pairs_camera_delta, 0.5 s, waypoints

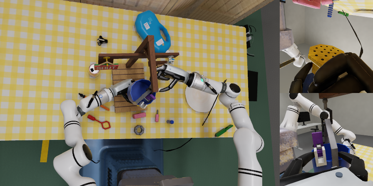R 63 -32 790, -73 63 -26, -65 -76 -2, 47, tips -7 67 135, -6 134 142, -14 89 85, -32 88 81, -51 93 79. L 3 17 910, 85 52 5, 47 -81 35, 58, tips 13 58 135, 15 134 143, 20 86 84, 37 87 77, 56 94 73. Camera 1032, 25 -9 -96

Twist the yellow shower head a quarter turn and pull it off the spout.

R: position x=+7 y=+15 z=+0 rotation rx=-4.0 ry=+1.6 rz=+17.1 grip=-11 | L: position x=-5 y=+7 z=-2 rotation rx=+3.9 ry=+0.4 rz=-15.3 grip=-46
